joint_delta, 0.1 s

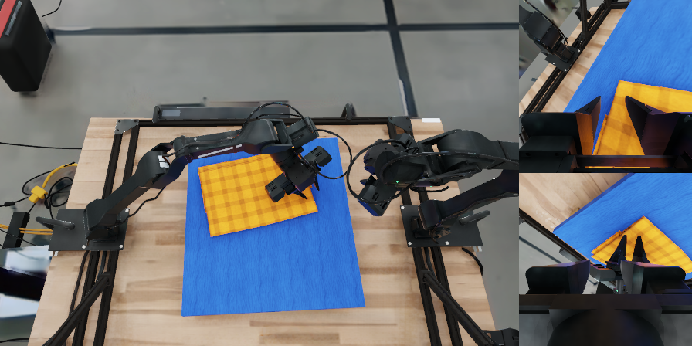R joints 6 66 81 -84 23 35, 47 -238 282, 37 37 -85, -81 59 -9, 36. L joints 16 139 130 -52 32 71, 71 -122 137, -39 -54 -74, -52 80 -31, 36. Camera -305 13 1019, 44 0 -90, -1 -100 -1

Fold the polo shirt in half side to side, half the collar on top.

R500500500500500500501 L497505501506497496501
